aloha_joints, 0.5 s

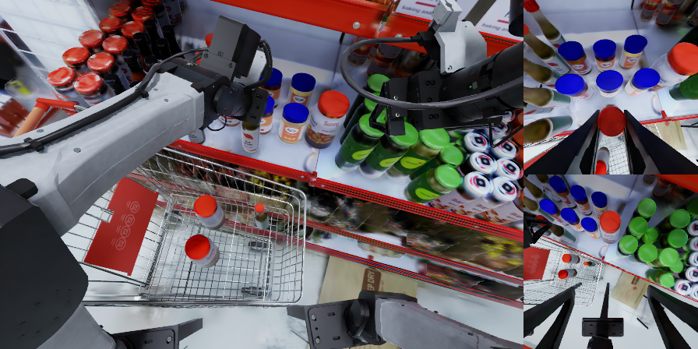R joints -12 78 97 -84 -7 -12, 277 -269 311, 45 2 -89, 2 -100 -1, 98. L joints -33 111 92 -28 -2 -4, 447 -54 176, 59 -34 -73, -48 -88 2, 32. Camera 61 -9 583, 45 -11 -88, -12 -99 6
[-0.576, 1.942, 1.604, -0.489, -0.039, -0.066, 0.32, -0.204, 1.354, 1.696, -1.462, -0.114, -0.202, 1.00]

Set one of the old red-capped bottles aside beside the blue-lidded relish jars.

[-0.574, 1.952, 1.550, -0.431, -0.046, -0.066, 0.00, -0.204, 1.354, 1.696, -1.462, -0.114, -0.202, 1.00]
